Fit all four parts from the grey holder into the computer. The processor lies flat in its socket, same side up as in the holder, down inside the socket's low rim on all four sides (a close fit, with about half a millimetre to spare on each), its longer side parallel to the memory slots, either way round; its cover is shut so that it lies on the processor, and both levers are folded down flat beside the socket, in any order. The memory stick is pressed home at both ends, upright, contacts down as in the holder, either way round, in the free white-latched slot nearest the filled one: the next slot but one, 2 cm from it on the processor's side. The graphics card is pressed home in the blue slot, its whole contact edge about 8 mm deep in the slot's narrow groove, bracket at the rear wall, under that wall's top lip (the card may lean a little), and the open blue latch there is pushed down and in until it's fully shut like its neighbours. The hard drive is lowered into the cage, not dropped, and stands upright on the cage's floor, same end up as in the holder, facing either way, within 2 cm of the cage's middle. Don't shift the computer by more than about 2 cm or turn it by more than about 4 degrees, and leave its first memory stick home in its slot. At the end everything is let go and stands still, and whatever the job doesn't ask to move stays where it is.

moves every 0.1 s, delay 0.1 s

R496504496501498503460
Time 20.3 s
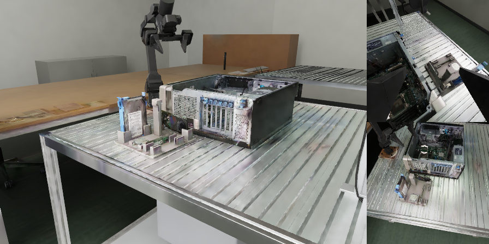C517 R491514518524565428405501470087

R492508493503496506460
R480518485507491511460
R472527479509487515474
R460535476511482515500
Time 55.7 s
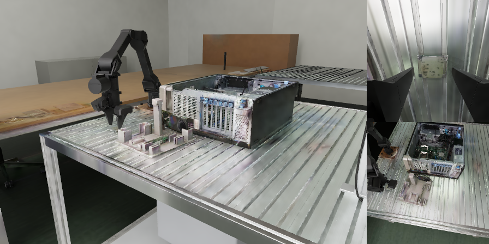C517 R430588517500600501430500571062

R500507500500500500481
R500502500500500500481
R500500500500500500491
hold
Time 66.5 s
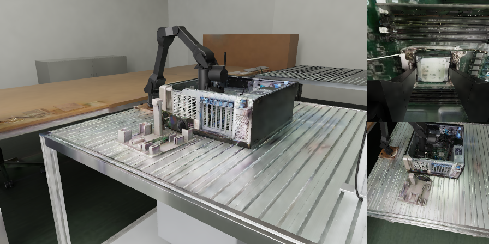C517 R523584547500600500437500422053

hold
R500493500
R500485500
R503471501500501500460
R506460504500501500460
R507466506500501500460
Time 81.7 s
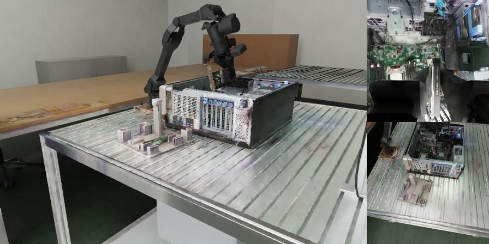C517 R550538538540590515570481431012

R504548488506495508490
R503544488506496507490
R502531491504497505490
R502519495502498503490
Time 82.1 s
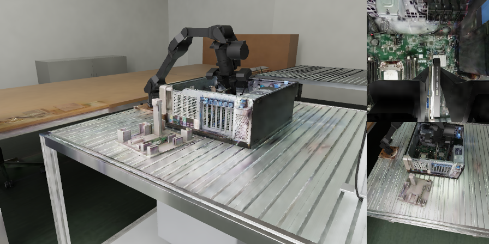C517 R551557533529592526576495435012

R502507497
hold
R501498500
R501497500
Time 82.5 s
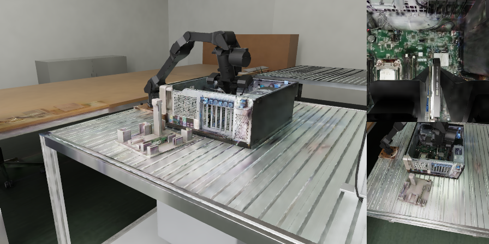C517 R552561532527592528576497436012

R501498500
hold
hold
R500505500499499502490
R500510500498499504490
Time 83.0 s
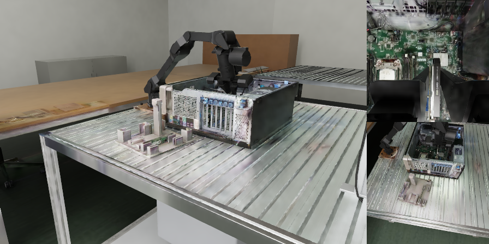C517 R552561532527592527577497436012

R497517498498499506490
R494519495498500506490
R492515492499500503490
R491511490
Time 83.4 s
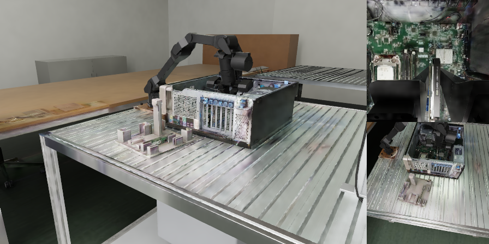C517 R550567531520595525578500437012

R492506490
R493504491
R494503493
R494502494
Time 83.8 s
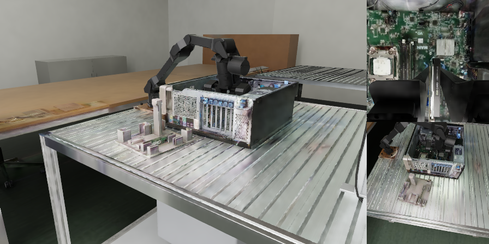C517 R547569527520595525577500437012

R496502496
R498501499
hold
hold
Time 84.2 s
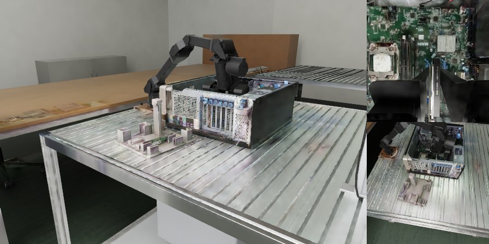C517 R546569526520595525577500437012

R500502500
R500503501
R499503501
R500504501
R501503500
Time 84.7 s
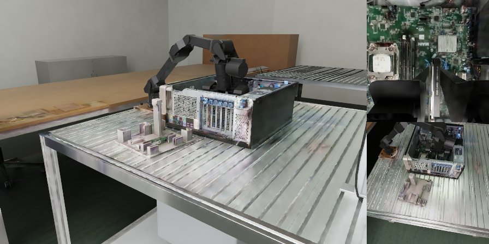C517 R546570526520595525577500437012

R501501499
R502500498
R502500499
R501500499
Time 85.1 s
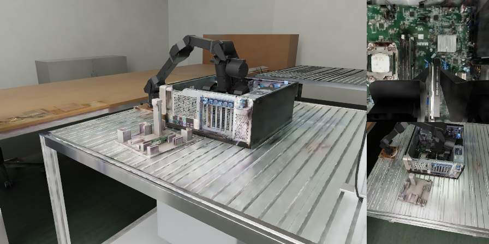C517 R546571526520595525577500437012

hold
R500501500
R498502501
R498500501
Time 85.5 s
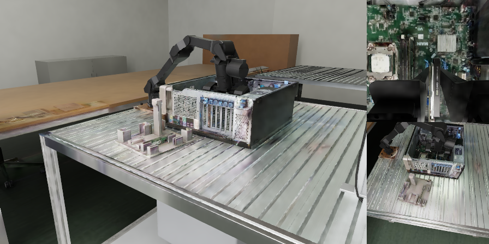C517 R546571526520595525577500437012

R498501502
R499501500
R499502499
R500502498
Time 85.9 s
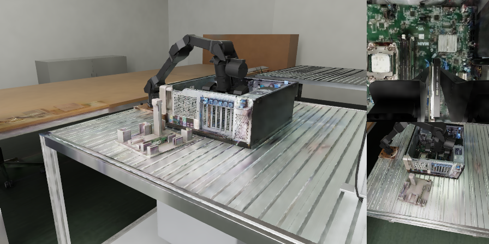C517 R546571526520595525578500437011

R500501498
R501502500
R501502501
R502504501
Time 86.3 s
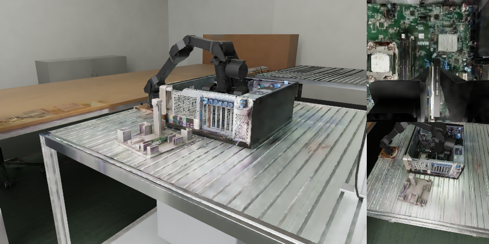C517 R546572526520595525578500437011

R501505500
R501502501
R500501501
hold
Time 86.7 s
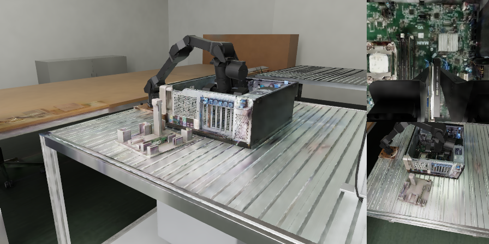C517 R546572526520595525577500437011

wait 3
R500502500
R500503500
R500502500
R500503501
R500503500
